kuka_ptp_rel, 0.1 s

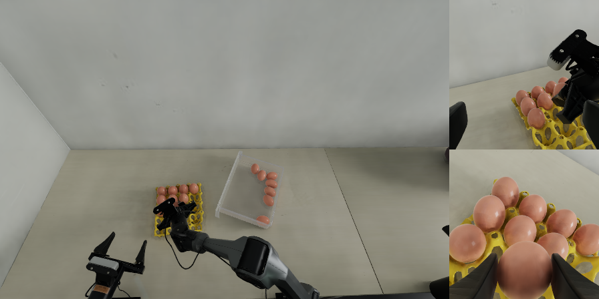R joints 65 125 -87 -72 36 81, 345 138 106, 75 26 -61, 49 -84 24, 43. L joints -9 1 0 -21 10 28, 182 254 215, 97 -21 -12, -22 -97 -13, 99. Camera -49 -26 968, 63 -4 -78, -3 -100 3

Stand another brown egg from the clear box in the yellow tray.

R: PTP_REL {A1 0.38, A2 0.76, A3 -0.46, A4 -1.16, A5 0.70, A6 2.42}
R: GRIP(37.9)
L: GRIP(98.8)
